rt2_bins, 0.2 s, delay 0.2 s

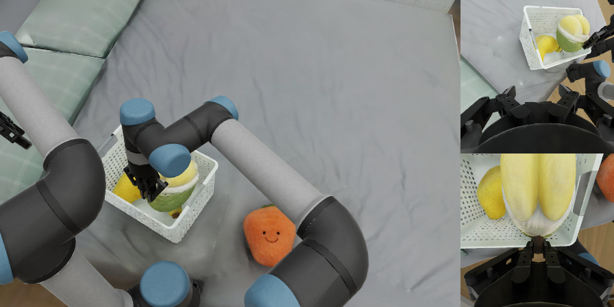R 199 370 260, -25 0 -97, -24 -97 6, 15. L 224 724 345, 0 -46 -89, -50 -77 40, 85. Camera -150 36 1180, 50 14 -86, 28 -96 0

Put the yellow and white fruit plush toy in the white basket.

0 128 128 128 128 128 128 255 128 128 128 128 128 128 0
